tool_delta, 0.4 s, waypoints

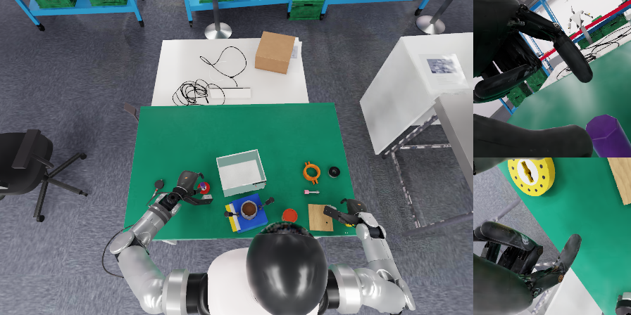R 497 1230 270, -10 99 0, 27 3 96, 75, tips 36 108 137, 47 163 149, 30 99 79, 7 105 80, -18 110 73. L -197 1173 399, 7 95 29, -19 30 -93, 43, tips 83 -120 108, 92 -136 137, 48 -91 76, 27 -99 79, 11 -103 74. Camera 1287, -2 91 42, 100 2 0

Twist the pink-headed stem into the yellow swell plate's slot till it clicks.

R444466504496489519516t500491505i501507500 L500500500500500500505t500499499i500500500
